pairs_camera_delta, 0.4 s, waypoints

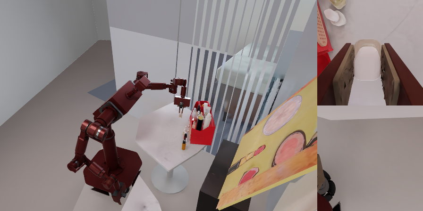R -308 794 1756, 15 84 53, -33 54 -77, 74. L 206 59 1921, -8 93 35, -96 -17 23, 18. Base. Camera 1321, 0 -83 -56

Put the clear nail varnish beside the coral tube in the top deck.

R: position x=+1 y=+0 z=+0 rotation rx=+0.0 ry=+0.1 rz=-0.1 | L: position x=+26 y=-28 z=-101 rotation rx=-0.3 ry=-6.2 rz=-4.0 grip=-18 | base forward=+0 left=+0 turn_left=+0.0
